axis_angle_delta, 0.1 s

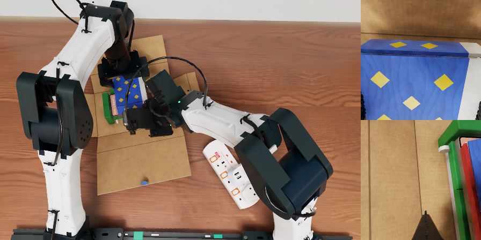R 317 115 65, 10 60 -79, 93 22 29, 0. L 444 170 92, -1 -4 -100, 24 -97 3, 92. Camera 43 1 750, 39 1 -92, 2 -100 -1

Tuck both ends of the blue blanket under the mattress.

right position: -0.5 0.5 0.4; rotation: 0.35 0.09 0.93 0.9
left position: 0.4 0.3 0.0; rotation: 0.86 -0.52 0.01 1.2; gripper: 7.7
